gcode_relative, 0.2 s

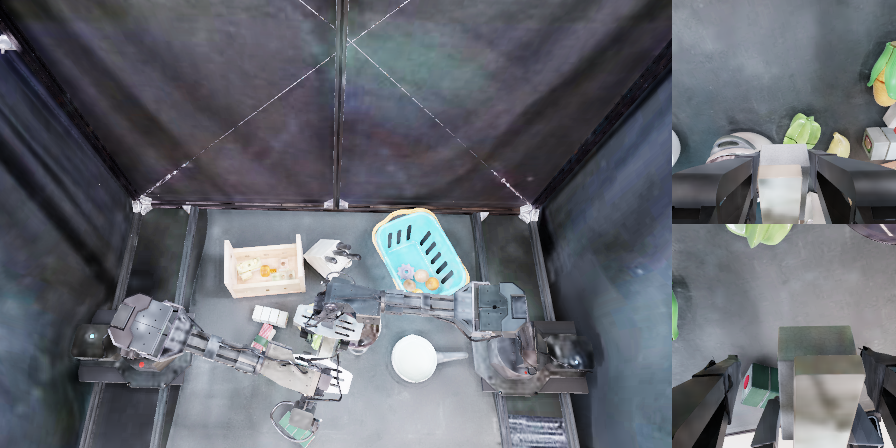R -8 24 147, -20 5 -98, -26 -96 0, 55. L -52 28 142, 26 -6 -96, 26 96 1, 33. Camera -222 9 1248, 43 -1 -90, 2 -100 2

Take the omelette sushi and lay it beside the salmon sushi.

T1 G91 G1 X-0.3 Y-0.3 Z-0.2 A0.3 B0.0 C-0.2 S63.4
T2 G91 G1 X0.3 Y0.6 Z0.2 A0.0 B0.0 C0.0 S0.0
